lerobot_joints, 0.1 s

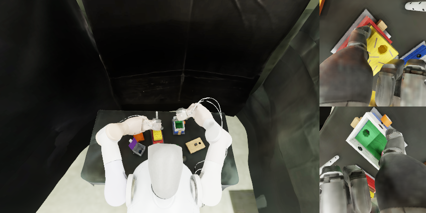R joints 107 -22 -56 53 -125 -48 32, 589 -152 136, 50 3 -87, 4 -100 -1, 93, tips -62 -44 199, -60 -156 198, -22 -78 97, -3 -80 91, 16 -85 80. L joints 109 -19 -50 78 -130 -20 8, 524 52 94, 49 8 -87, 16 -99 0, 64, tips -52 62 198, -52 141 199, -25 78 97, -3 80 93, 15 86 83. Camera -113 10 1352, 56 0 -83, 0 -100 -1
{"right_j1.pos": 106.9, "right_j2.pos": -21.6, "right_j3.pos": -55.7, "right_j4.pos": 53.4, "right_j5.pos": -125.0, "right_j6.pos": -48.0, "right_j7.pos": 31.7, "right_grip.pos": 97, "right_thumb_x.pos": -62.2, "right_thumb_y.pos": -44.4, "right_thumb_z.pos": 199.2, "right_index_x.pos": -60.4, "right_index_y.pos": -156.3, "right_index_z.pos": 198.1, "right_middle_x.pos": -21.8, "right_middle_y.pos": -78.3, "right_middle_z.pos": 97.4, "right_ring_x.pos": -2.6, "right_ring_y.pos": -79.8, "right_ring_z.pos": 90.8, "right_little_x.pos": 15.7, "right_little_y.pos": -85.5, "right_little_z.pos": 80.3, "left_j1.pos": 108.9, "left_j2.pos": -19.2, "left_j3.pos": -49.9, "left_j4.pos": 78.4, "left_j5.pos": -129.6, "left_j6.pos": -19.6, "left_j7.pos": 7.7, "left_grip.pos": 66, "left_thumb_x.pos": -52.1, "left_thumb_y.pos": 61.6, "left_thumb_z.pos": 198.5, "left_index_x.pos": -52.2, "left_index_y.pos": 141.1, "left_index_z.pos": 198.8, "left_middle_x.pos": -24.7, "left_middle_y.pos": 78.4, "left_middle_z.pos": 97.3, "left_ring_x.pos": -2.9, "left_ring_y.pos": 80.1, "left_ring_z.pos": 93.4, "left_little_x.pos": 15.0, "left_little_y.pos": 85.5, "left_little_z.pos": 83.0}

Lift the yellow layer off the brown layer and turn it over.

{"right_j1.pos": 106.9, "right_j2.pos": -21.6, "right_j3.pos": -55.7, "right_j4.pos": 53.4, "right_j5.pos": -125.0, "right_j6.pos": -48.0, "right_j7.pos": 31.7, "right_grip.pos": 100, "right_thumb_x.pos": -62.2, "right_thumb_y.pos": -44.5, "right_thumb_z.pos": 199.3, "right_index_x.pos": -60.3, "right_index_y.pos": -156.0, "right_index_z.pos": 198.1, "right_middle_x.pos": -21.8, "right_middle_y.pos": -78.3, "right_middle_z.pos": 97.4, "right_ring_x.pos": -2.6, "right_ring_y.pos": -79.8, "right_ring_z.pos": 90.8, "right_little_x.pos": 15.7, "right_little_y.pos": -85.5, "right_little_z.pos": 80.3, "left_j1.pos": 111.2, "left_j2.pos": -19.0, "left_j3.pos": -51.2, "left_j4.pos": 79.7, "left_j5.pos": -127.8, "left_j6.pos": -19.9, "left_j7.pos": 7.6, "left_grip.pos": 21, "left_thumb_x.pos": -52.1, "left_thumb_y.pos": 61.6, "left_thumb_z.pos": 198.5, "left_index_x.pos": -52.2, "left_index_y.pos": 141.1, "left_index_z.pos": 198.8, "left_middle_x.pos": -24.7, "left_middle_y.pos": 78.4, "left_middle_z.pos": 97.3, "left_ring_x.pos": -2.8, "left_ring_y.pos": 80.1, "left_ring_z.pos": 93.4, "left_little_x.pos": 15.0, "left_little_y.pos": 85.5, "left_little_z.pos": 82.9}
